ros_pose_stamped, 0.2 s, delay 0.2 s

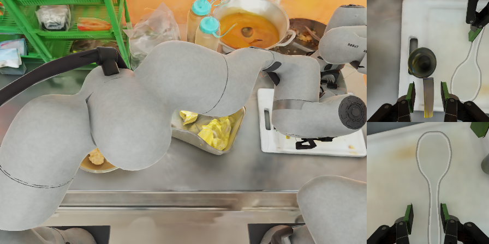R 458 -470 30, -45 5 -89, 23 97 -6, 48. L 365 -350 72, 37 0 -93, 1 -100 0, 46. Camera -15 -2 855, 45 -2 -89, -1 -100 1
right_pose: {position: {x: 0.4584, y: -0.4701, z: 0.0299}, orientation: {x: -0.119, y: -0.965, z: 0.001, w: 0.232}}
right_gripper: {position: 0.0484}
left_pose: {position: {x: 0.3655, y: -0.3499, z: 0.0723}, orientation: {x: 0.982, y: 0.004, z: 0.188, w: 0.001}}
left_gripper: {position: 0.0455}

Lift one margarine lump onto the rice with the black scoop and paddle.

right_pose: {position: {x: 0.4610, y: -0.4613, z: 0.0287}, orientation: {x: -0.120, y: -0.965, z: -0.022, w: 0.232}}
right_gripper: {position: 0.0482}
left_pose: {position: {x: 0.3658, y: -0.3496, z: 0.0722}, orientation: {x: 0.982, y: 0.004, z: 0.188, w: 0.000}}
left_gripper: {position: 0.0392}
